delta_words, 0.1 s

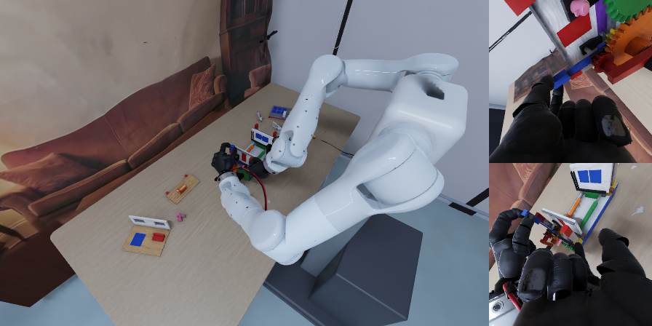R 74 702 627, 31 60 74, 81 -57 12, 44, tips 0 -123 193, 2 -175 196, -6 -136 119, 4 -135 105, 26 -135 103. L -50 672 699, 56 -26 79, -81 3 59, 12, tips 22 141 187, 22 165 183, -2 143 106, 14 142 90, 40 133 86. Camera 843, 0 75 67, 100 0 0

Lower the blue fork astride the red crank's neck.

R right 0 tipaway 0 open 1t501500500i500500500 L down 6 tipaway 0 close 12t500500500i500500500l500500500
